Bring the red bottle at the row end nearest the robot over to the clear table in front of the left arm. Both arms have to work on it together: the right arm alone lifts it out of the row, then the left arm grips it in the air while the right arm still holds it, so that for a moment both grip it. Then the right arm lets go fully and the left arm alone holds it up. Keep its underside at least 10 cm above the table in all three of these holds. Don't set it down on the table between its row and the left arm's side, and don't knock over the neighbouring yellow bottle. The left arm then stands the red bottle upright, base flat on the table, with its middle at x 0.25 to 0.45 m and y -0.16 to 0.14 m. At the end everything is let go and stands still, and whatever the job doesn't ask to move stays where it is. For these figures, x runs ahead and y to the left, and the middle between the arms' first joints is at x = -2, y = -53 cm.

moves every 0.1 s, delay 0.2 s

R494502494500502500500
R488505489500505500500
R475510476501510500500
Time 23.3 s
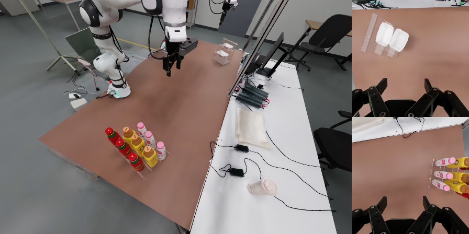C554 R502597391505600496443500418086e404553458 L628607642501600506458506410086e524553694

R464513466501515500500
R450518455501520500500
R441520449501523500500
R435521447501526499500
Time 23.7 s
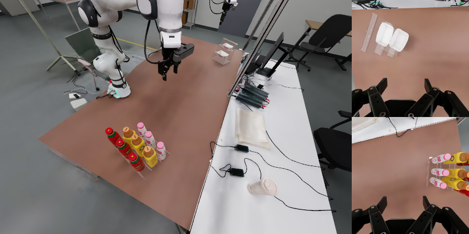C554 R494601381503600497434500425086e402553456 L628607642501600506458506410086e524553694

R433521448501527499500
R434521449501527499500
R436521450501527499500
R438521450501526498500
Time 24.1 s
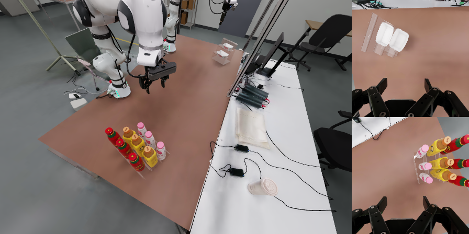C554 R474609361501600497416499445086e399553453 L628607642501600506458506410086e524553694

R440522449502527498500
R442523446502527498500
R444525443502527498500
R449524443502526499500
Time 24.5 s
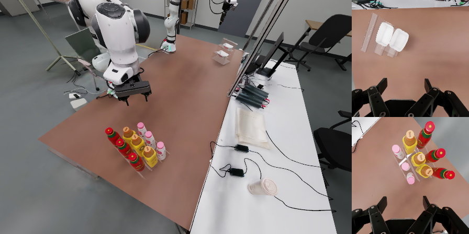C554 R453615345500600498405499469086e397554449 L628607642501600506458506410086e524553694

R453522444502525499500
R463517449501522499500
R470513454500519499500
R480508464500514499500
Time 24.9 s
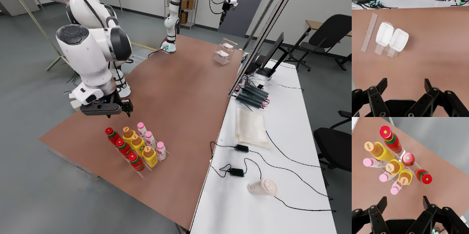C554 R435623330499600500400499493086e397556442 L628607642501600506458506410086e524553694

R488504472500511499500
R497500482500507499500
R502497490500505499500
R505495495500503498500
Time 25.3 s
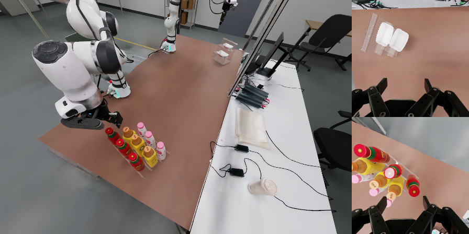C554 R427627321498600500400498505086e399560436 L628607642501600506458506410086e524553694

R505495497501502498500
R505495498
R504496499
R502497498
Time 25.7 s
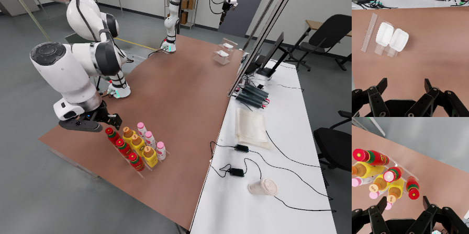C554 R428627320499600500400499506086e399561434 L628607642501600506458506410086e524553694

R501498498
hold
hold
hold
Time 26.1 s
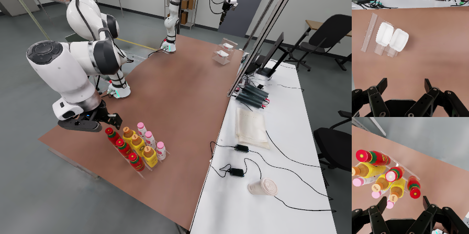C554 R429626320500600501400500507086e400561434 L628607642501600506458506410086e524553694

hold
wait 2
R489512506
R478524510
R475539512499500500481
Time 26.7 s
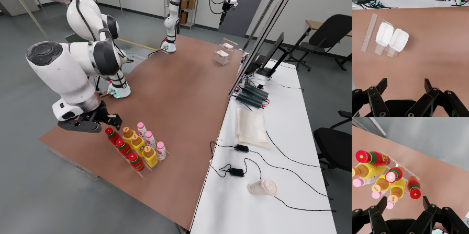C554 R429626319500600501400500507086e400561433 L628607642501600506458506410086e524553694

R476549514499499500481
R484541516499498499478
R491530516499496499494
R495514514498496499500
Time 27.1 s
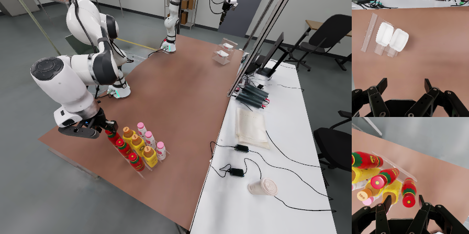C554 R422639319499600502401499511066e399561434 L628607642501600506458506410086e524553694

R498503512498495499500
R499498511498495499500
R500496511498495499500
R500497510498495499500
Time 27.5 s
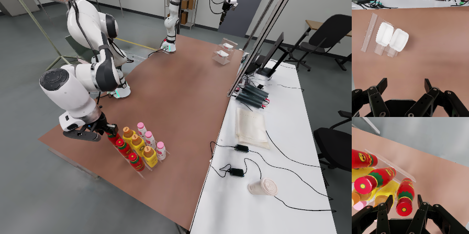C554 R421643320499600502401499511062e399560435 L628607642501600506458506410086e524553694

R500498510498495500500
R500500511499496500500
R498502510
R497504507500499501460
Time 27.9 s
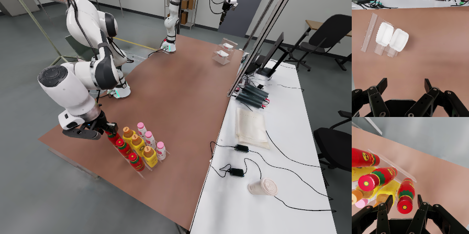C554 R422641321501600500400501508062e398559436 L628607642501600506458506410086e524553694

R497504503500500501460
R497503500500500501460
R499502498500500501460
R499501497500500501464
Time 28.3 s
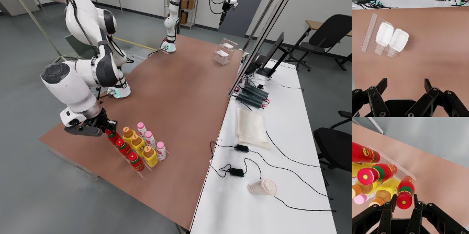C554 R421642324501600500400501507036e396558438 L628607642501600506458506410086e524553694

R499501497500500501464
R499501497500501501464
R499501497
R499501497
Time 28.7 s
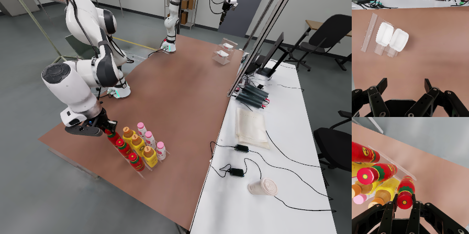C554 R421642323500600500400500507036e396558438 L628607642501600506458506410086e524553694

R499501497
R499501497
R499501497
R499501497
R499501497
R499501497
R499501498
R499501498
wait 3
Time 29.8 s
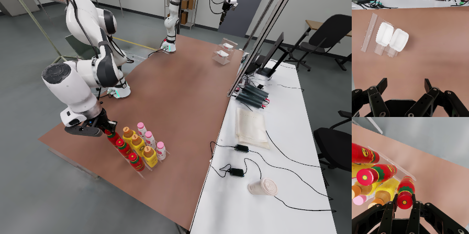C554 R421642323500600500400500507036e397558438 L628607642501600506458506410086e524553694

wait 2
R499494500 L496501496500499501500
R499487500 L492502493499497503500
R500470501 L483505484498494506500
R502454501 L474507475497490509500
R503431503 L464509465495487512500
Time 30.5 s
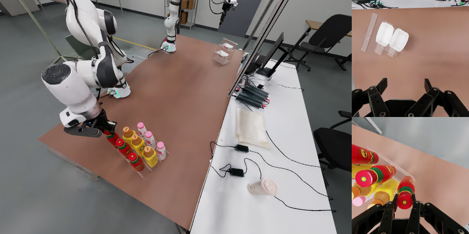C554 R420642322498600500400498508036e397558438 L627608641500600506459505409086e524553694

R502414505 L459510459495485514500
R496403511 L456510456494484516500
R490398516499499497490 L455509456494483516500
R488399526499499497490 L456509456494483516500
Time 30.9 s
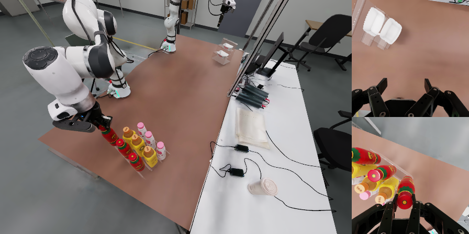C554 R419624323497600501400497508036e396558437 L616611630488599500472497404086e524554692

R489400534499499497490 L456509457494483516500
R501414552499498497490 L454510458495483517500
R514426566498498497490 L453510459495483517500
R530449579498498496490 L452510459495483517500
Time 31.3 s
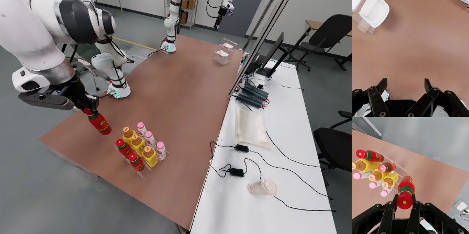C554 R415598329497600502400496509036e394557440 L604614617474596491490488401086e525554691

R542466590499497496490 L452510459494483517500
R548482597499497495490 L453510458494483516500
R549492602500497495490 L454510458494482515500
R546498602500497496490 L453509459494482515500
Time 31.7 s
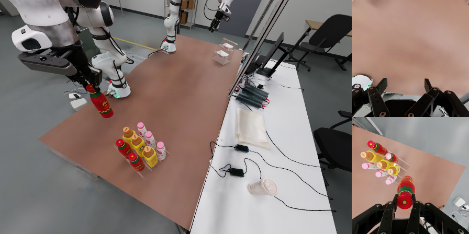C554 R424586348496600501401496510036e389552451 L591618604460590481509483402086e524554690

R544501600499496496490 L452508460494481515500
R543503597498496496490 L451507462494481514500
R542504596497497496490 L450506463495481514500
R541505595497497496490 L450505464495481514500
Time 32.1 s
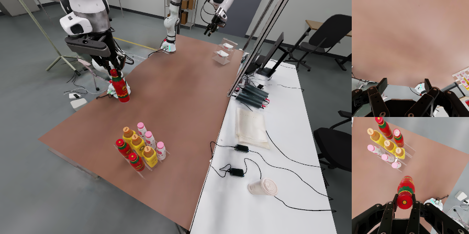C554 R439586374496600503401496510036e381549465 L580622590451581468528480406086e523554689

R540506595497497496490 L450505464495481514500
R540508594497497495490 L451506465495481514500
R541510594498498495490 L451506465495481515500
R542512595499498494490 L452506465495481515500
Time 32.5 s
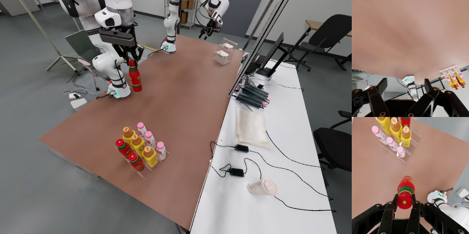C554 R452589398494600501401494509036e374548475 L567625577446571455547481414086e519552689

R543513596500498494490 L452506465495481515500
R542513595500498494490 L453506466495481514500
R541514594500499494490 L454506466495481514500
R540514593500499494490 L454505467496481514500
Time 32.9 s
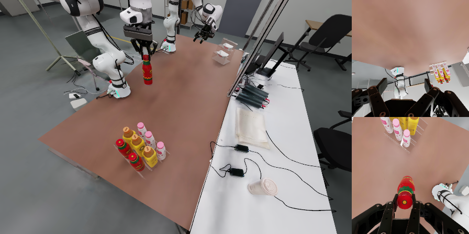C554 R466594422495600500401495508036e371549481 L554628564444559442563485424086e515551689

R539514593501499494490 L455505467496481515500
R538513592501499494490 L457504469496482514500
R538513591501499495490 L460504471496482513500
R539513590501499495490 L467503476497485511500
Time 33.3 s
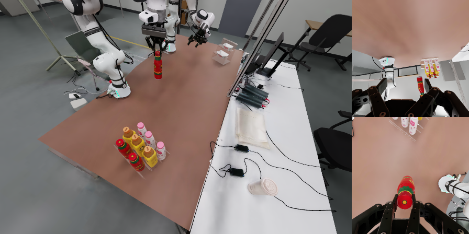C554 R479600447496600499400496508036e371549484 L541632551447547429577492437086e511551688

R541514590502499496490 L472502480497487509500
R543515590503499497490 L480500486497490506500
R545515589503499498490 L487499490497492504500
R547512589504499498490 L493498495498495502500
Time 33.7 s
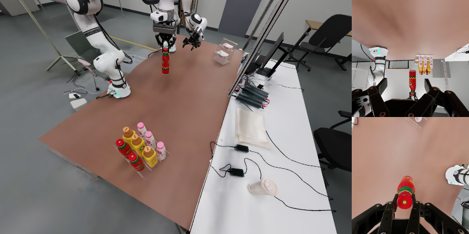C554 R490605471498600497400498508036e375549485 L531634543452540422586500448086e509551686

R548510590504499498490 L497498498498497501500
R548509589504499498490 L500497499
R548509588503499498490 L500497499
R546508583 L500497499
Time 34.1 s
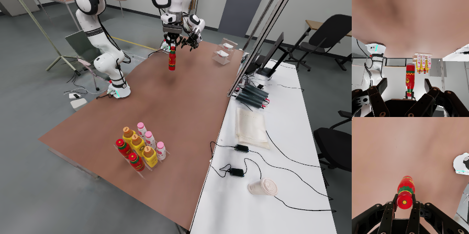C554 R503612495499600499400499509036e386549483 L529634542454539420587502450086e509551686

R544508580 L500497499
R538505571 L500498500
R534502563502498499490
R525498549503498499490 L498499501
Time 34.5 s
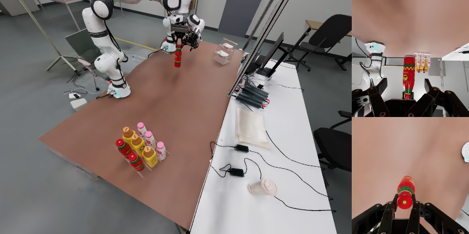C554 R515618517499600498400499509036e401551479 L530633542454537419587502451086e509551686

R518494540502498499490 L498499501
R508490527 L498498501
R501486519 L499498501
R495484515 L499498502
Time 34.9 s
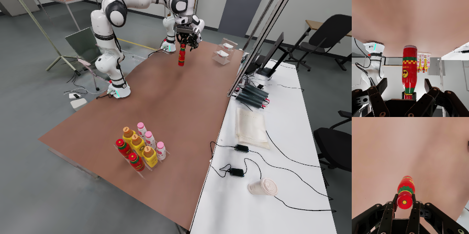C554 R524622527499600500400499509036e413555478 L530634542455537419588501452086e508551686

R493483513 L500498502
R492484513 L500498502
R492486513
R492488511
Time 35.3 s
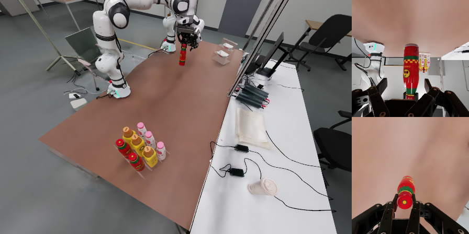C554 R524621528499600500400499509036e415556477 L529633542455537419588501452086e508551686

R494492506
R496495501
R497498497
R498499496
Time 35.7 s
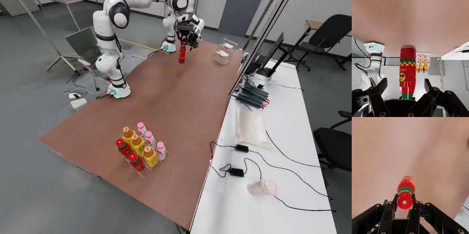C554 R523618531499600501400499507036e415556478 L529633542455537419588501452086e508551686

R498500496
R499500496
R499501496
R499502497
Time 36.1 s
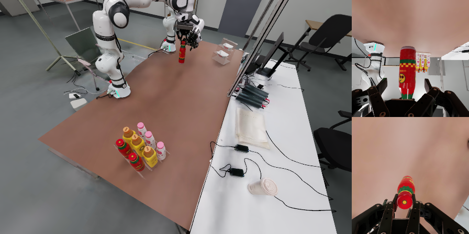C554 R523617531500600500400500507036e415556478 L529633542455537419588501452086e508551686

R499502498
R499502499
hold
hold
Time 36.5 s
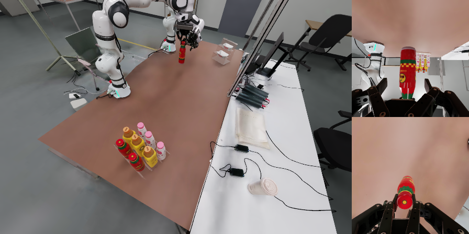C554 R522618530500600500400500507036e414556478 L530633542455537419588501452086e508551686

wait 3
L491507484
L482513469
L475520455
L471526443
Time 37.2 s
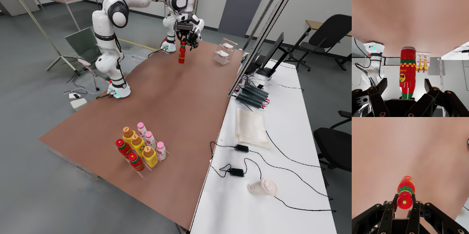C554 R522618530500600499400500508036e414556478 L528633541455538419588501452086e508551685

L479524448
L489520457
L499513470
L504507480
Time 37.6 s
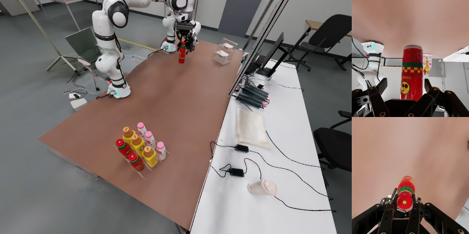C554 R523618530500600499400500508036e414556478 L519639530455539420588503452086e510554679

L505503486498500498500
L503502489498500498500
L502502491
L500503494
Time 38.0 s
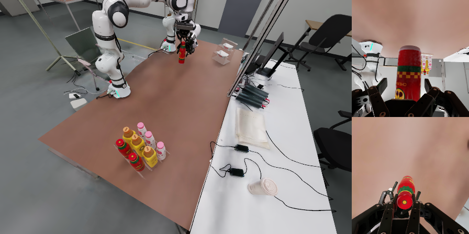C554 R523618530500600499400500507036e414556478 L520640527455538419588502452086e513556675

L500504496
L500503498
L501501500500500500460
L500499501500500500460
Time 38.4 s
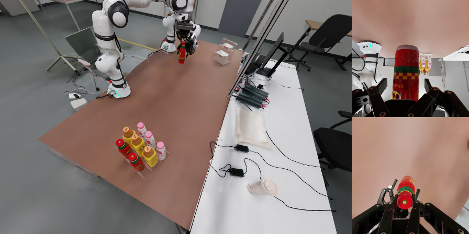C554 R523618530500600499400500507036e414556478 L520641525455538419588501452086e514557674

L500498502500500500460
L500498502500500500460
L500498502500500500460
L500498502500500500460
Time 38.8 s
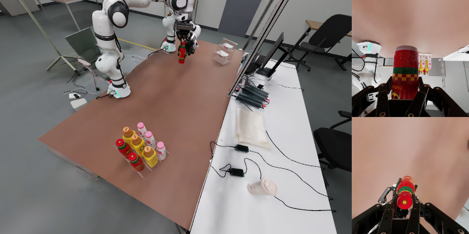C554 R523618530500600499400500507036e414556478 L520641525455538419588501452058e514557673

L500498502500500500460
L500498502
L500498502
L500498502
L500498502
L500499502
L500499502
L500499502
L500499502
L500499502
L500499502
L499499502
L499499502
L499499501
hold
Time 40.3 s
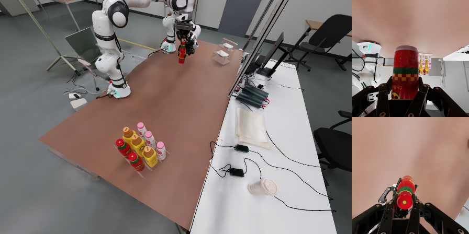C554 R523618530500600500400500507035e414556478 L520641525455538419588501452058e514557673

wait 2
R499500500500500500540
R499500499500500500540 L499499500
R499500499500500500540
R500500499500500500540
R500498499500500501528 L502499504
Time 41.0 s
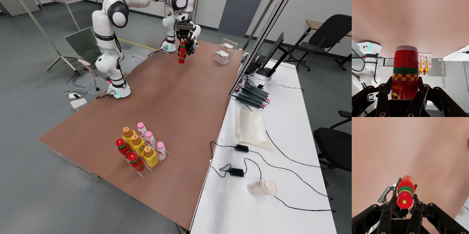C554 R522617531500600500400500507057e414556478 L520642525455538419588501452057e514557674

R500496499500500501515 L504500509
R500488499 L509503521
R500481499 L513506532
R500474499 L519509549
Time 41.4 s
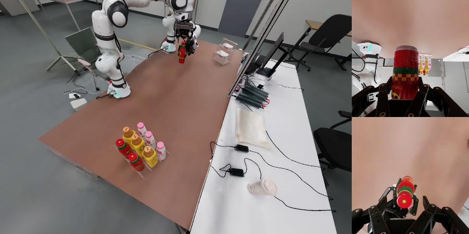C554 R522616531501600500400501507085e414555478 L521642527456539419588501453057e514556675

R500470500 L524512562
R501472501 L528514573
R502476501 L530514579
R504484501 L529514582
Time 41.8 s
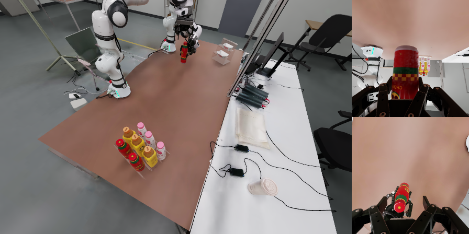C554 R521607530501600501400501507085e414555479 L529647542456539419588501452057e513554681

R505491501 L527514582
R507498501 L525515582
R508503501 L524516582500503500490
R508506500 L524516581500504500490
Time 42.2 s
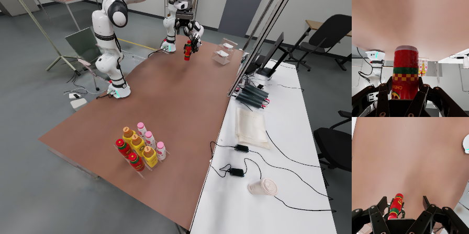C554 R520601530501600501400501507085e414555479 L540653566458537417589501455057e511550690

R508507500 L524516581500504500490
R508506500 L524516580501504500490
R508505499 L524516580501504500490
R507503499 L524516579501504500490
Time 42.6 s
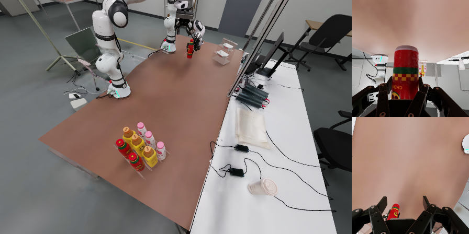C554 R521602531500600501400500507085e415556479 L549660590458537417589501455057e511549696

R505501499 L524515579500504500490
L524517578500504501490
R499498499 L525521578500504501490
R498498499 L525529576500504502490
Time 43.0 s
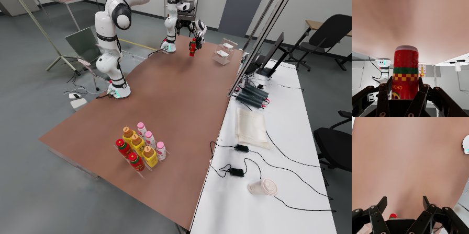C554 R523603530499600501400499506085e418558479 L559664614459538417589499455057e514549701

R498499499 L526536574500504502490
R498500499 L524545567501505503490
R498500498 L524550560501506503490
R498500498 L519554546501506504490
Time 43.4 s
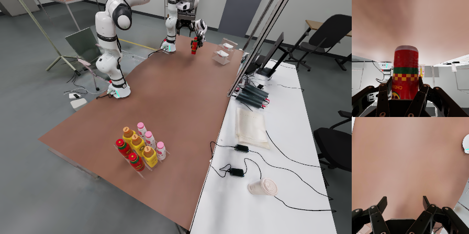C554 R523603531499600501400499507085e418558479 L566672636461538416590498457057e521551704

R498500498 L514555535500507504490
R498500498 L507552523500507504490
R498500498 L502547516500507504490
R498500498 L499539511501507504490
